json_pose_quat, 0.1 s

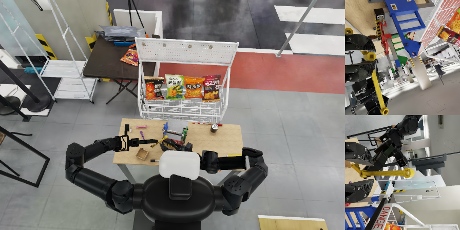R 372 87 240, 52 85 -11, 84 -53 -12, 31. L 399 131 199, 19 -96 -20, -34 -25 91, 20. Camera -125 42 1408, 52 -1 -85, 2 -100 3
{"right": {"position": [0.372, 0.087, 0.240], "rotation": [0.362, -0.670, -0.323, -0.562], "gripper": 0.031}, "left": {"position": [0.399, 0.131, 0.199], "rotation": [0.606, 0.770, -0.074, 0.183], "gripper": 0.020}}

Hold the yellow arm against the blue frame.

{"right": {"position": [0.376, 0.093, 0.238], "rotation": [0.361, -0.670, -0.323, -0.562], "gripper": 0.032}, "left": {"rotation": [0.606, 0.770, -0.074, 0.184], "gripper": 0.000}}
